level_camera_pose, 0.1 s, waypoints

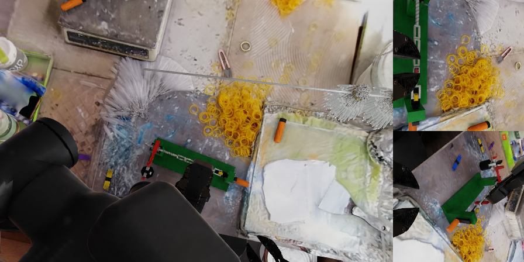R 163 1118 -136, -48 57 66, 81 0 59, 29. L 10 1097 65, 19 83 53, 93 2 -36, 22. Camera 1229, 0 99 16, 100 0 0
R541780216452557566581500559029 L503774266519583553593502464022

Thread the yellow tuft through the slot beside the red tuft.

R541780216452558566581500559030 L488770277509598519595497468030
